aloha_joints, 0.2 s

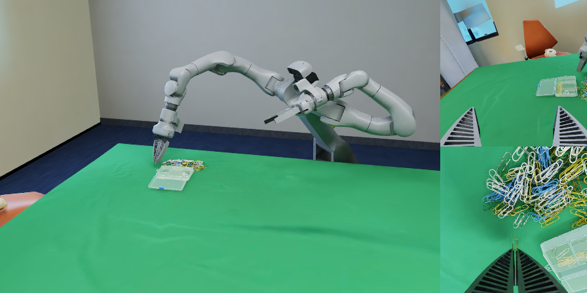R joints 73 -16 -136 -63 -45 53 -1, 686 -77 42, 36 21 -91, -49 87 1, 2. L joints 119 33 -156 -164 -153 60 17, 289 282 289, 93 -1 -36, -13 -94 -31, 119. Camera 1015 1689 754, -32 -88 -34, -94 34 0
[2.081, 0.580, -2.716, -2.859, -2.663, 1.042, 0.294, 0.99, 1.272, -0.271, -2.377, -1.097, -0.790, 0.923, -0.014, 0.02]

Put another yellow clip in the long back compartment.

[2.081, 0.580, -2.716, -2.859, -2.663, 1.042, 0.294, 0.99, 1.277, -0.272, -2.375, -1.096, -0.790, 0.925, -0.017, 0.00]
